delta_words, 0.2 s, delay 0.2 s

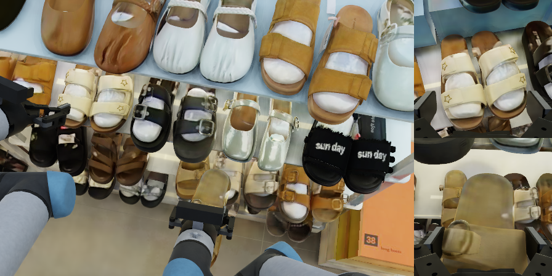R -1 928 183, 14 77 62, 98 -3 -18, 72. L -337 766 383, 29 72 63, 91 0 -42, 85. Camera 1300, 0 93 36, 100 0 0

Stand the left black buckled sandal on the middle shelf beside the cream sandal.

R left 107 down 122 away 85 tipaway 4 ccw 5 tipleft 2 close 38 L left 23 up 7 away 1 tipaway 1 cw 2 open 1
